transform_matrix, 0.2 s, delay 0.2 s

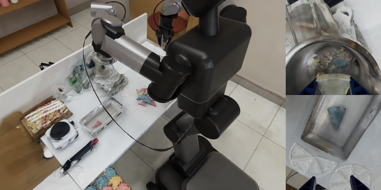R 451 -301 165, 0 0 -100, 75 66 0, 39. L 545 114 291, 24 -5 -97, -30 -95 -2, 34. Camera -276 610 1011, 45 -44 -77, -70 -72 0
right matrix: -0.662 0.750 -0.001 0.451 0.750 0.662 0.002 -0.301 0.002 0.001 -1.000 0.165; gripper: 0.039
left matrix: 0.923 -0.297 0.244 0.545 -0.293 -0.955 -0.052 0.114 0.249 -0.024 -0.968 0.291; gripper: 0.034

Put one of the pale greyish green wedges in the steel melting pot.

right matrix: -0.662 0.750 0.000 0.451 0.750 0.662 0.002 -0.301 0.002 0.001 -1.000 0.165; gripper: 0.038
left matrix: 0.925 -0.297 0.238 0.547 -0.295 -0.954 -0.046 0.114 0.241 -0.027 -0.970 0.269; gripper: 0.047
